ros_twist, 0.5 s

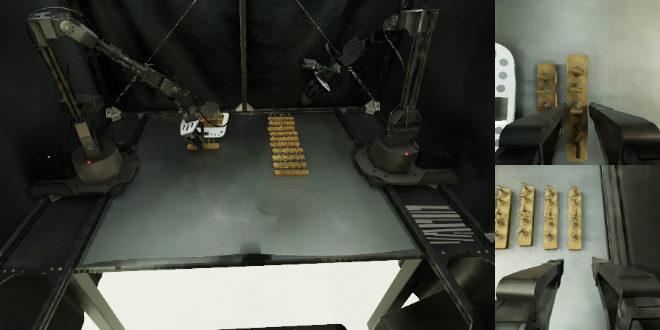R 363 -251 89, 2 64 -77, 100 -3 0, 27. L 129 161 36, 2 -35 -94, -100 3 -3, 22. Camera -696 24 588, 79 -3 -62, -4 -100 -1

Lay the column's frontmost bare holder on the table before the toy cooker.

right_twist: {linear: {x: 0.000, y: 0.000, z: 0.000}, angular: {x: 0.00, y: 0.00, z: 0.00}}
right_gripper: {position: 0.027}
left_twist: {linear: {x: 0.000, y: 0.002, z: -0.003}, angular: {x: 0.00, y: 0.00, z: 0.00}}
left_gripper: {position: 0.000}
